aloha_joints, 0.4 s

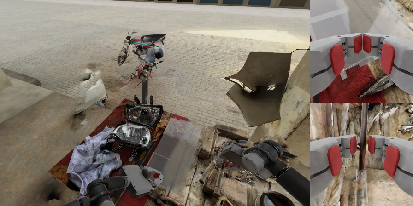R joints -77 83 -119 82 3 -71 -118, 528 -410 65, 37 1 -93, -53 -82 -22, 32. L joints -97 -106 140 -50 3 21 2, 469 -32 37, 41 -59 -70, -82 -57 0, 12. Torso joints 265. Base. Camera 75 -2 903, 77 -1 -63, -1 -100 0
[-1.684, -1.857, 2.450, -0.874, 0.052, 0.371, 0.028, 0.12, -1.343, 1.449, -2.077, 1.434, 0.048, -1.233, -2.059, 0.30, 0.265, 0.000, 0.000, 0.000]

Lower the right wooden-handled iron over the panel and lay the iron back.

[-1.692, -1.865, 2.450, -0.873, 0.053, 0.398, 0.019, 0.11, -1.343, 1.446, -2.077, 1.438, 0.057, -1.234, -2.062, 0.30, 0.265, 0.000, 0.000, 0.000]
